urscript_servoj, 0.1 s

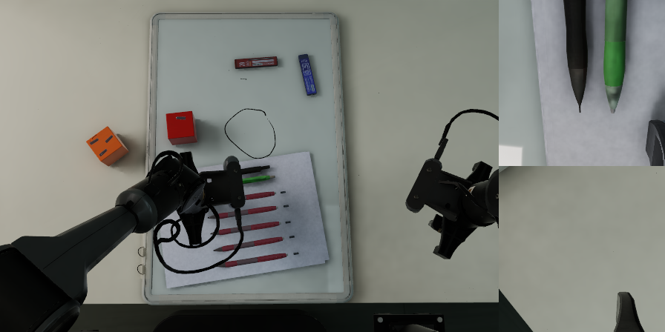R joints -11 84 -42 -1 51 -70, 217 -352 125, 0 -1 -100, 85 -53 1, 39. L joints -39 117 -64 -2 40 45, 262 69 39, 0 0 -100, -100 -9 0, 4. Camera 164 -17 865, 19 -2 -98, -4 -100 1
servoj([-0.1868, 1.4666, -0.7306, -0.0237, 0.8932, -1.2254]) # right
rq_move(155) # right
servoj([-0.6874, 2.0460, -1.1201, -0.0419, 0.7020, 0.7914]) # left
rq_move(245) # left

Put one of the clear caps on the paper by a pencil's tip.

rq_move(152) # right
servoj([-0.6882, 2.0557, -1.1095, -0.0410, 0.6857, 0.7816]) # left
rq_move(255) # left
